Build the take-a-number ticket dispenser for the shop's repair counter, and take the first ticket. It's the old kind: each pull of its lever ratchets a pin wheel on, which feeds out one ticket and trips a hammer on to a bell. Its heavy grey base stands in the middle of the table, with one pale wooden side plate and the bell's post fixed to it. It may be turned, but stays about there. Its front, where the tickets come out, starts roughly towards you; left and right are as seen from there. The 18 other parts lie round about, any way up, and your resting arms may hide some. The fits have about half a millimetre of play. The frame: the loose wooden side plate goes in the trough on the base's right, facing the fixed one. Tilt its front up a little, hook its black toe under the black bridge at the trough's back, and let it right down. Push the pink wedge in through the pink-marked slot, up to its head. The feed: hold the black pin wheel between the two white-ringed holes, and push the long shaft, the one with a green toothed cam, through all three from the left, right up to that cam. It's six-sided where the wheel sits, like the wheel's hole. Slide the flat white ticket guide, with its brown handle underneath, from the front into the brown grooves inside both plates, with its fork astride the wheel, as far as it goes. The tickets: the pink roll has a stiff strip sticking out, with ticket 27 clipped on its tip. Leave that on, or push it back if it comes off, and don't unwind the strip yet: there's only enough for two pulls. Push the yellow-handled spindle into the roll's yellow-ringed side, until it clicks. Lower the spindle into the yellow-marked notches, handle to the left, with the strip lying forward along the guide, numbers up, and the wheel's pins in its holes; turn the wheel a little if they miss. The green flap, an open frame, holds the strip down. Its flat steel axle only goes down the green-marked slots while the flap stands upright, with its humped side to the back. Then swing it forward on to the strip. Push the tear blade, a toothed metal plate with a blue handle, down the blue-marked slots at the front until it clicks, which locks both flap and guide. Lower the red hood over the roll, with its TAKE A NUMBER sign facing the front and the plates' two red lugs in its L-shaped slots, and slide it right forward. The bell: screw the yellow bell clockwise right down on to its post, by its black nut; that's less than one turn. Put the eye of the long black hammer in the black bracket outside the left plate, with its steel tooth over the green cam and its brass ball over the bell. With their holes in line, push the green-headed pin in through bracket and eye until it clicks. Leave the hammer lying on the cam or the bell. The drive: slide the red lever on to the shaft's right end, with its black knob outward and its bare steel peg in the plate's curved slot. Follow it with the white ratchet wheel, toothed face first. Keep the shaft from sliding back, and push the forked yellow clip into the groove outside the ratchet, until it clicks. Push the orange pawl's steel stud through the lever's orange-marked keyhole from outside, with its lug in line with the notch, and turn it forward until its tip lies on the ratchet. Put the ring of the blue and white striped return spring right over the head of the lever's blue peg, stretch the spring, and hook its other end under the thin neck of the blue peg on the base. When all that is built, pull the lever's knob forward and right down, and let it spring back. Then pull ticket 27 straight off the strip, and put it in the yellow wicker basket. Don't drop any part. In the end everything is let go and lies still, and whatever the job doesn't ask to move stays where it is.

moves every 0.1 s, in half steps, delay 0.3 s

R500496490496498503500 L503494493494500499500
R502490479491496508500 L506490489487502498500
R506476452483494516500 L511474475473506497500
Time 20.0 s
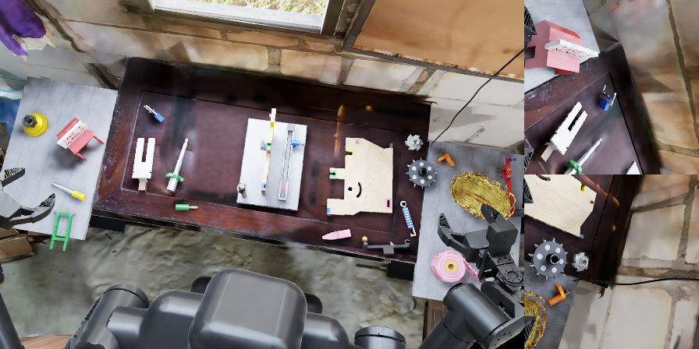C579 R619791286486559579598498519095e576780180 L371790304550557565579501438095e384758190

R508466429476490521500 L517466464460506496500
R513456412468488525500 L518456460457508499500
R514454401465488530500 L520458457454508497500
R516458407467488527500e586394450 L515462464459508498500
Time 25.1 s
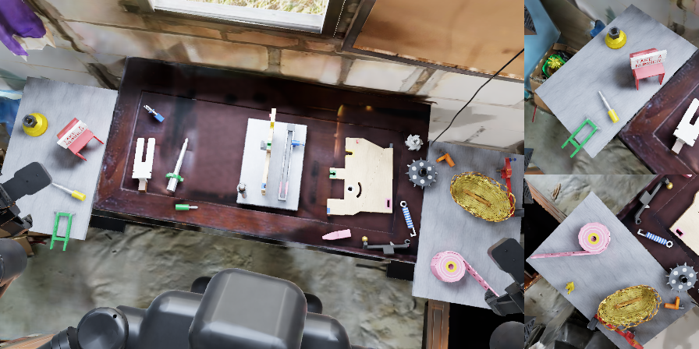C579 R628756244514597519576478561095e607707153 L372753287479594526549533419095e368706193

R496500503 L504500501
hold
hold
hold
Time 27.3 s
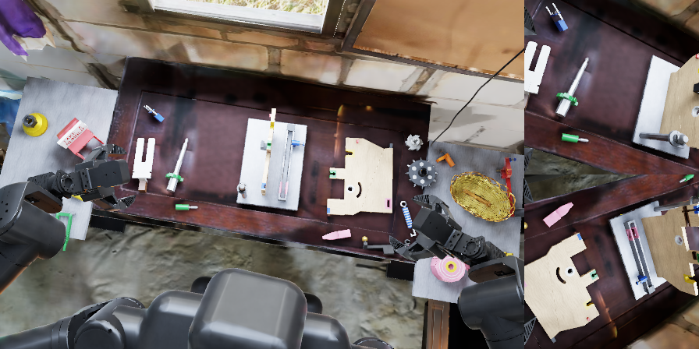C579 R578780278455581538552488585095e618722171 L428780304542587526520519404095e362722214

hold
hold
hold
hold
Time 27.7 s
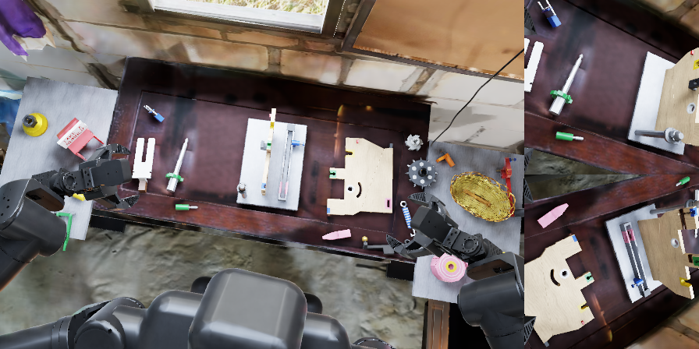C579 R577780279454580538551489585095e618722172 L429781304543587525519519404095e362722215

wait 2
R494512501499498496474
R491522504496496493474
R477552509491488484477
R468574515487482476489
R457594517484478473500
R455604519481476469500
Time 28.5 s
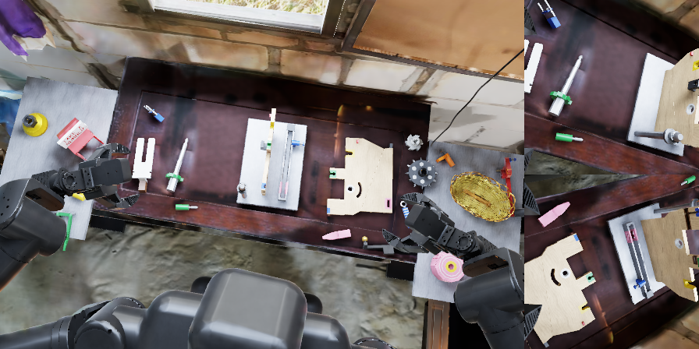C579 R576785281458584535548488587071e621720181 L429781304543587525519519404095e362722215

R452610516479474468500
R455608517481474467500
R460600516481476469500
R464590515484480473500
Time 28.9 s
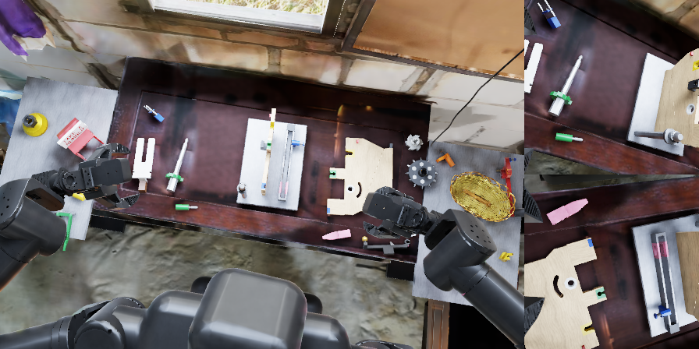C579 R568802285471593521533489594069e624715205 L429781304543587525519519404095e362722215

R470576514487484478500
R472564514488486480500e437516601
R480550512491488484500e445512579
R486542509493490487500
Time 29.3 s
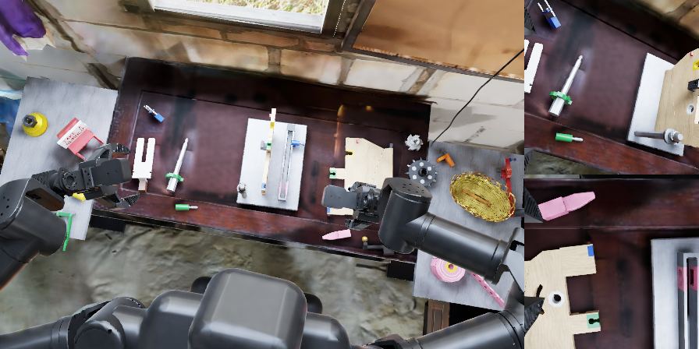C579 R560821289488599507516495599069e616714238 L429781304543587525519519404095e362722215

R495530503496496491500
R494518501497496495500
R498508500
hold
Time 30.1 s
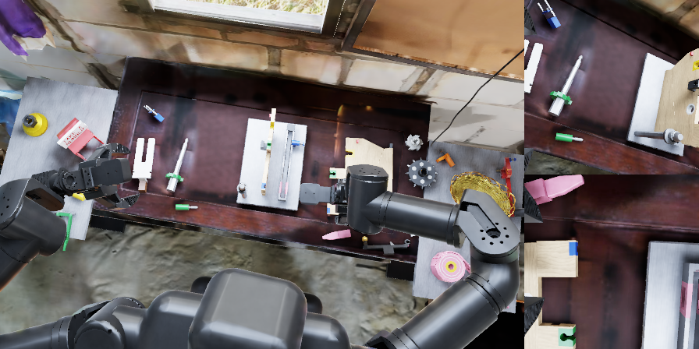C579 R555832291500600500506500600069e604718255 L429781304543587525519519404095e362722215

R502528500
R502538498
R502542498
R500540498
R500536500
R500528500
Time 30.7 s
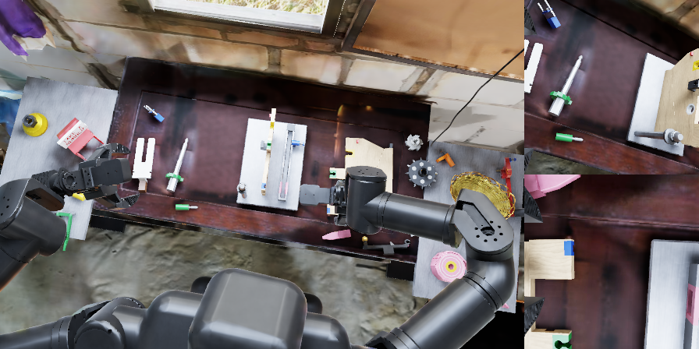C579 R556838291500600500506500600069e603721255 L429781304543587525519519404095e362722215

R502522500
R500514500
R500510500
R498504500
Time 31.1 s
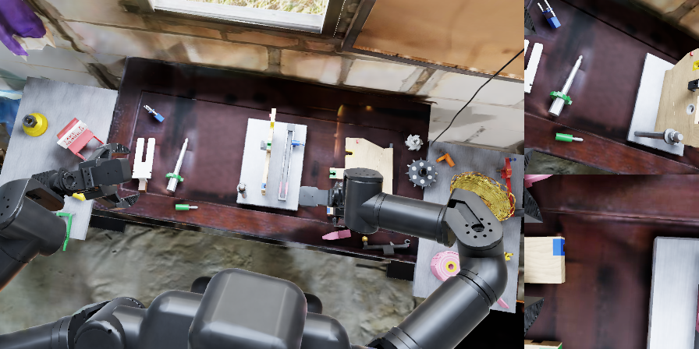C579 R556844291500600500506500600069e602725256 L429781304543587525519519404095e362722215

hold
hold
hold
R500500500500500500460
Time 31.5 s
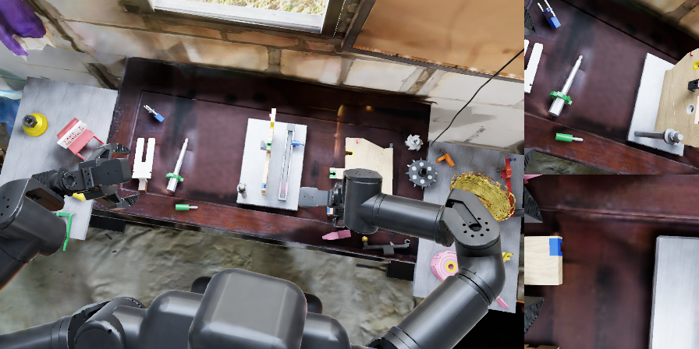C579 R556846291500600500506500600069e601726256 L429781304543587525519519404095e362722215

R500500500500500500460
R500500500500500500460
R500500498500500500460
R502500498500500500460
R502500498500500500460
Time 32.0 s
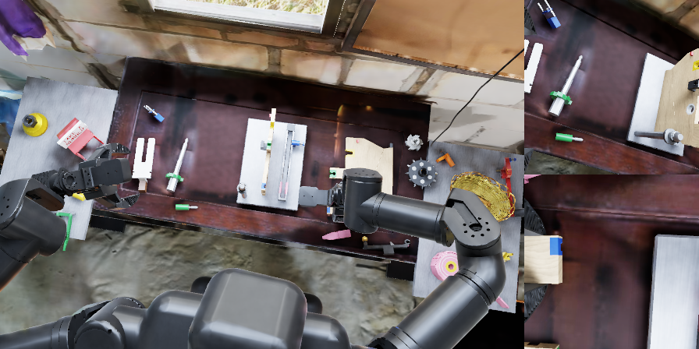C579 R555845291500600500506500600044e601726256 L429781304543587525519519404095e362722215

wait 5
R500490500 L513502503496496501500
R500478500 L528502508490492500500
R499456504 L565502517478486500500
R499438506 L587502525470480502500
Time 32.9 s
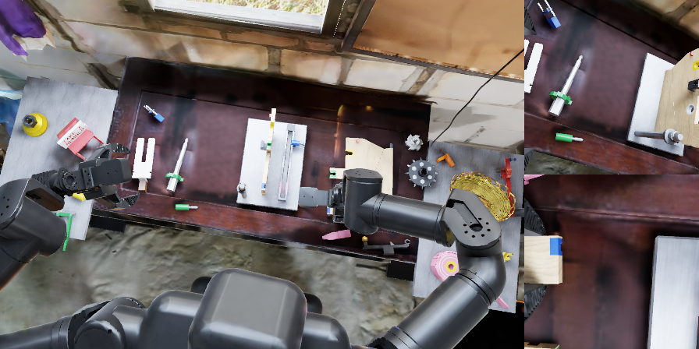C579 R556845291500600500506500600044e602725256 L429781305542587525521518404095e362721220

R498456511 L559496521482490504500
R486444513502502510490 L565498528478484502500
R478422511502502520490 L598506531462472502500
R458390525506504542490 L625502542454470503500e611426685
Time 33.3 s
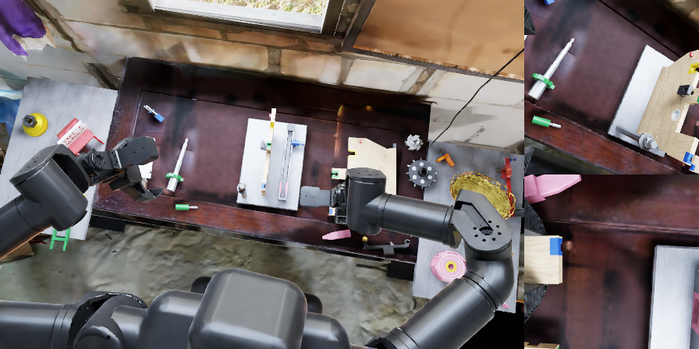C579 R556837290500600499506501600044e604721254 L442782307541590516530503405095e365716241

R444380526506506558490 L632504544452466504500e635442668
R444384528505508564490 L623508544454468503500e636462635
R444390526505508564490 L606512540460470502500
R446400525505510562490 L586512533466474503500
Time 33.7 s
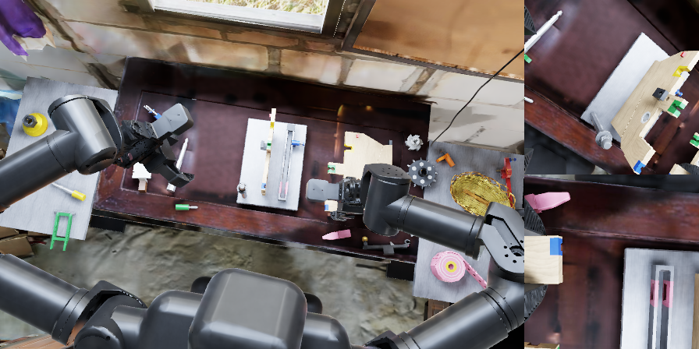C579 R549821291479598499508503600044e612715245 L461782312539592499546480414095e378705267

R446408525505508562490 L575512527472478502500
R446418523505508562490 L558510523478484502500
R450426523503508563490 L545510519482488502500
R449436519503508563490 L531506512488490500500
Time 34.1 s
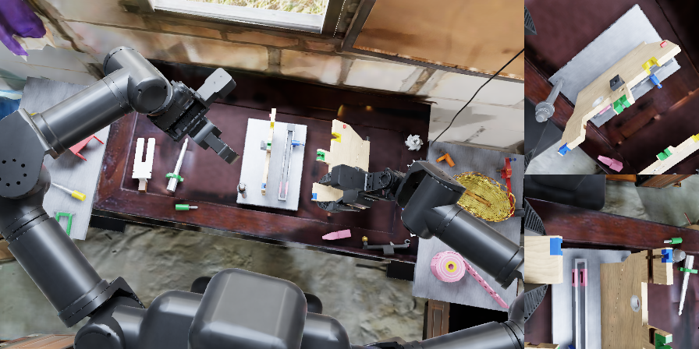C579 R537800295437578503512506599044e620715230 L483782319540590481561458433095e403700288

R449444521503508563490 L518506507492494502500e532492508
R448456517502506559490 L505506503e517490503
R452464514501506553490
R462484512501504545490
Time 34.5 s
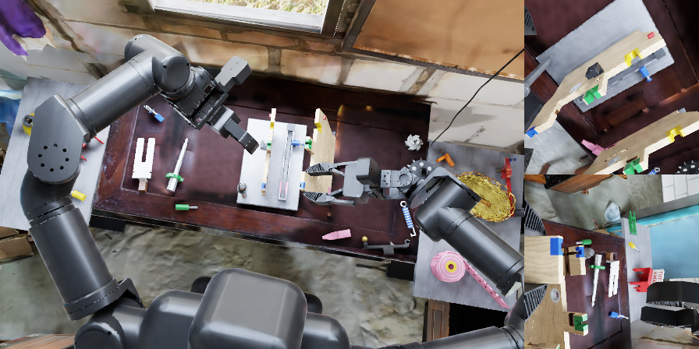C579 R525784299409541509514510599044e620721227 L492783322541587474566452443095e415700293

R467498511502504538490
R481520508500502520490
R492536502501500506490
R499526504
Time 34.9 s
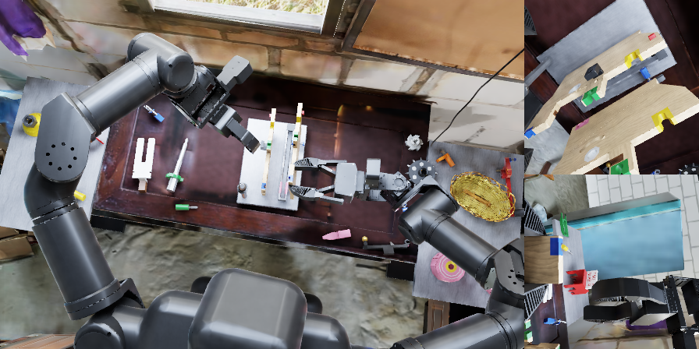C579 R517778301401506513513514598044e616732233 L492784322541587474567452444095e417699293

R498516502
R498504502 Le502488498
Le502488498
R498494502
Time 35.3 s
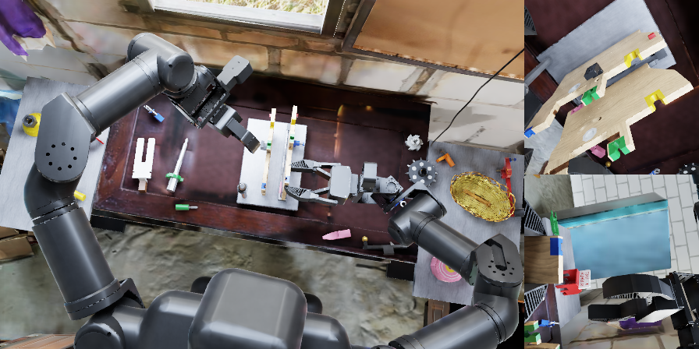C579 R515784301401501514513515598044e613738236 L492784322541587474567452444095e417699293

R498494502
R496494503
R496494503
R496494503
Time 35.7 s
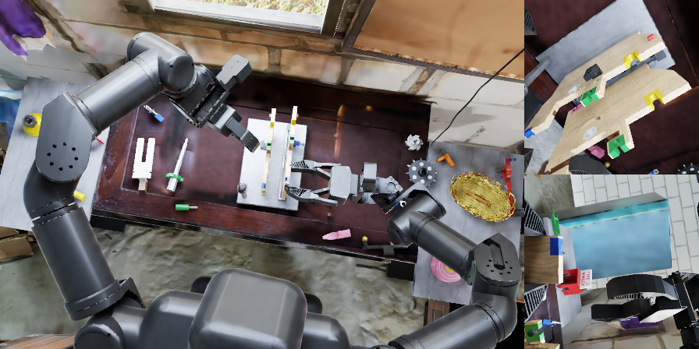C579 R515785302401501513513514598044e612739236 L492784322541587474567452444095e418697293

R498494502
R498494502
R498494502
R498494502
R498494502
R498494502
R498502502
R498510502
R498512500
R500510500
R500514500
R500522500
R500528500
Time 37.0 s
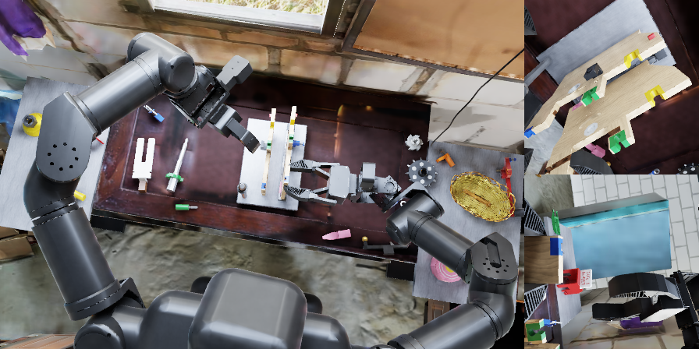C579 R515786302401500513513514598044e611740237 L492784322541587474567452444095e418697293

R500530500
R501522506
R502512512
R501506516504502499490
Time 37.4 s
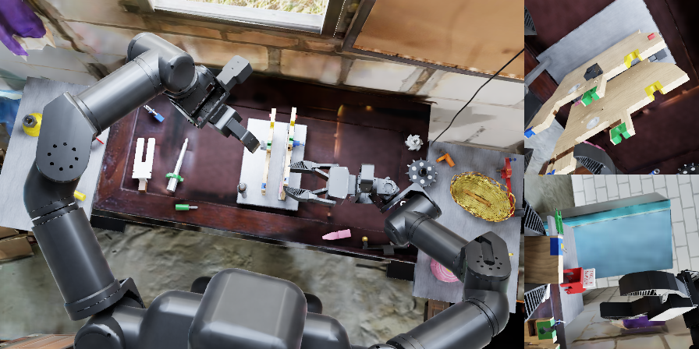C579 R515792302401500513513514598044e609743238 L492784322541587474567452444095e418697293

R501508514
R501510504506500501490
R501510494508500500490
R500512488510500498490
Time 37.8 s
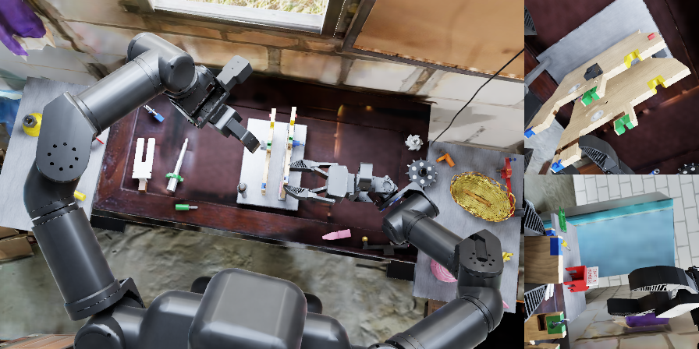C579 R515794304401501513513513598044e608745239 L492784322541587474567452444095e418697293

R498510490510500498490
R499506496
R499504496504502501490
R499506494506502501490
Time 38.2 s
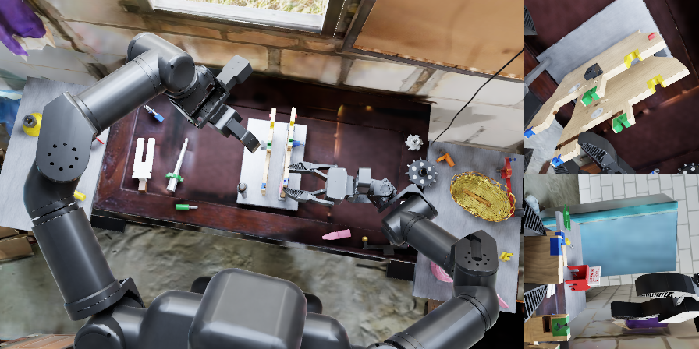C579 R515796302401501513513508599044e606747239 L492784322541587474567452444095e418697293

R501506494
hold
R499502496504500499490
R499506494
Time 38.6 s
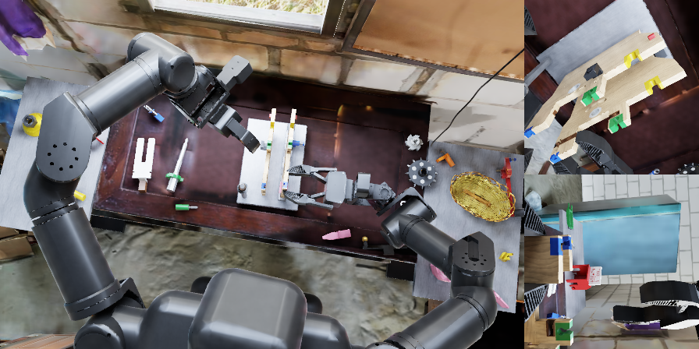C579 R515798301401501514514504599044e606749238 L492784322541587474567452444095e418697293

R499506494506500501490
R499506494
hold
hold
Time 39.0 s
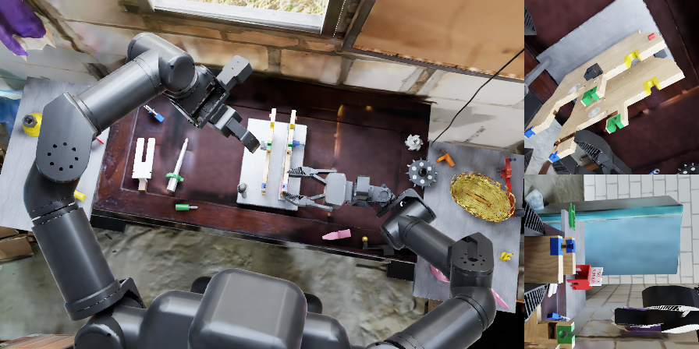C579 R515799300401501514514502599044e606749238 L492784322541587474567452444095e418697293

hold
hold
R500498500500500500522
R500498500500500500522
R500498500500500500520
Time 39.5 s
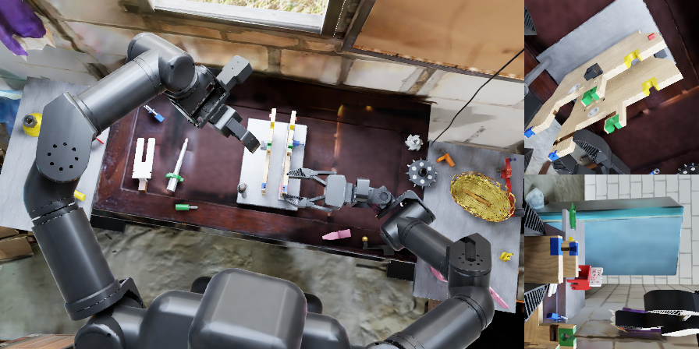C579 R515800299401500514514500599044e605750238 L492784322541587474567452444095e418697293

R502502502500500500509
hold
hold
R500504498
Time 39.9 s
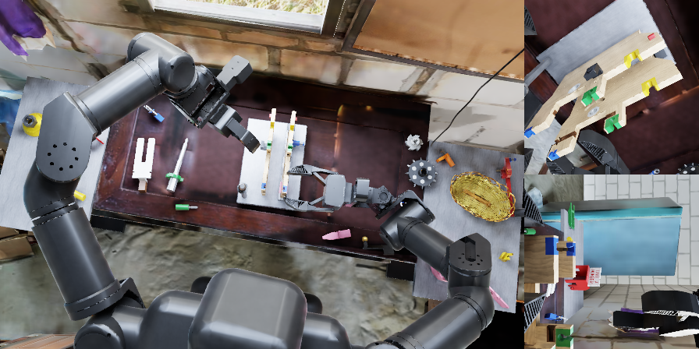C579 R514799300401500514514500599063e605750238 L492784322541587474567452444095e418697293

R500504498
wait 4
R512502498
R522502498
R542502495
R552500493
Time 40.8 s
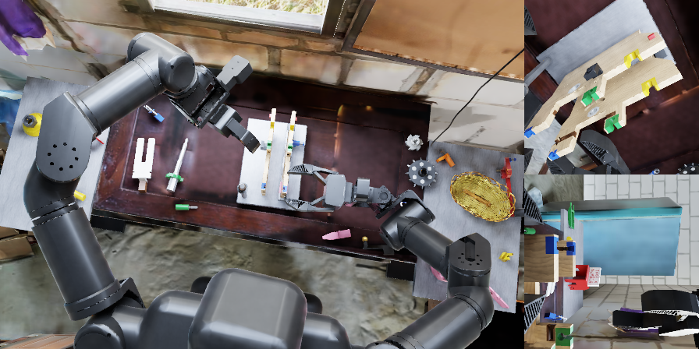C579 R515799300401500514514500599065e605750238 L492784322541587474567452444095e418697293

R564514485501498485500
R570526475500494471500
R580540463501490453500
R584550452502486442500
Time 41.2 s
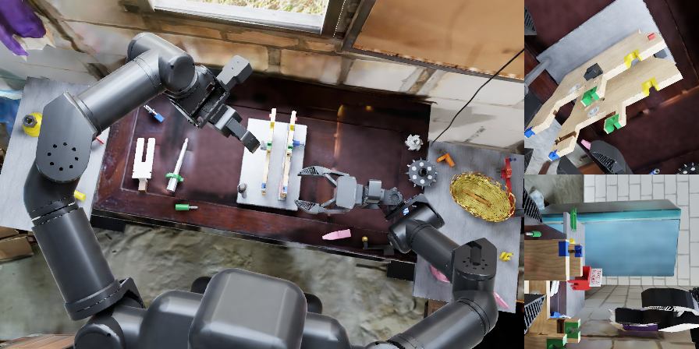C579 R524801297401503512512500599065e609747234 L492784322541587474567452444095e418697293

R588550451504486438500
R584552450504486438500
R578546451502486440500
R574542454503486444500
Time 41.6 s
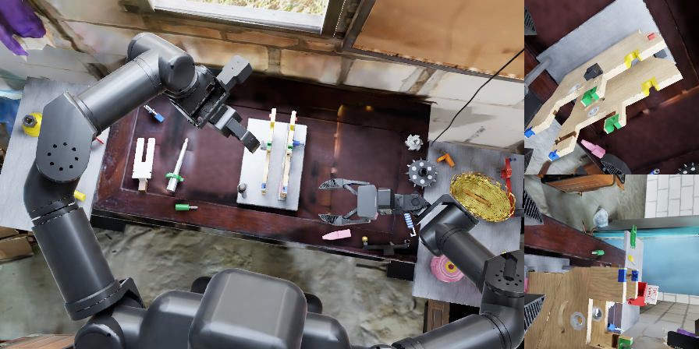C579 R539810289407536505504497600065e616736229 L492784322541587474567452444095e418697293

R561534461503486453500
R552532465502488459500
R539524472501492467500
R534520475501494475500
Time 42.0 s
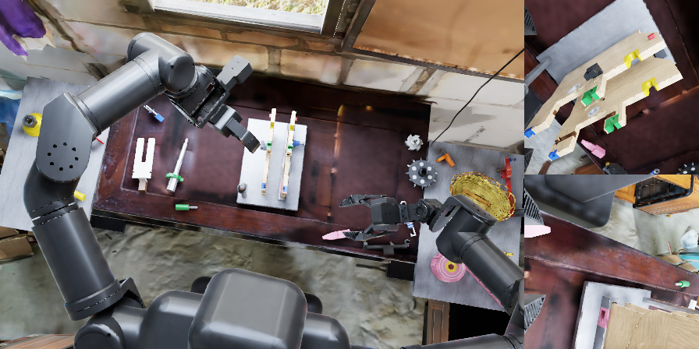C579 R556822279431572497492496600065e622725220 L492784322541587474567452444095e418697293

R521512483499496484500
R512508489500498490500
R505502495
hold
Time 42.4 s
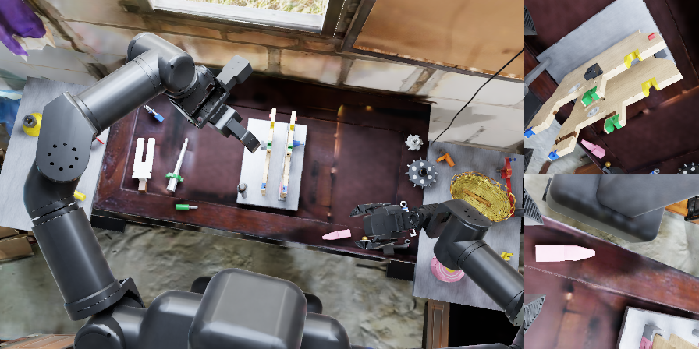C579 R564827274449586494485498599065e623722216 L492784322541587474567452444095e418697293

hold
hold
hold
R500500500500500500480
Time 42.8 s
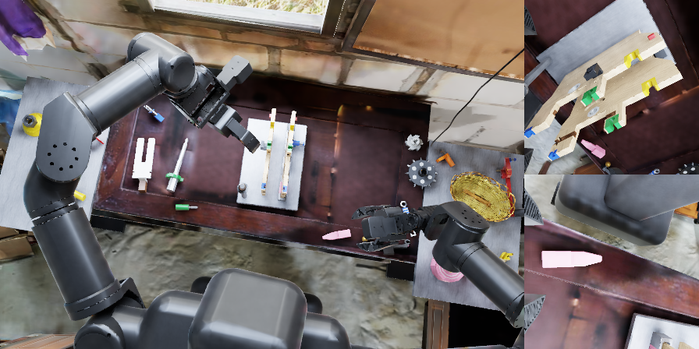C579 R565828272451587494484498599065e624722215 L492784322541587474567452444095e418697293

R500500500500500500480
R500500500500500500484
R500500500500500500494
hold
hold
